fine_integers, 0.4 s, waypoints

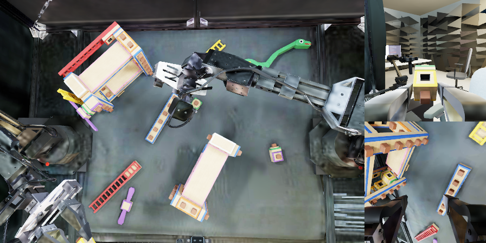R 166 94 160, -5 56 -82, -22 -81 -54, 55. L -199 238 360, -63 -75 19, -76 65 -1, 30. Camera -6 5 862, 10 6 -99, 0 -100 -6
16602,9427,16003,-25324,2620,1517,5464,-19903,23783,35979,5906,-12865,7287,3028

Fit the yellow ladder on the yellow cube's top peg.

23255,4856,11283,-26859,8227,4042,5508,-19906,23796,35987,5894,-12869,7293,0
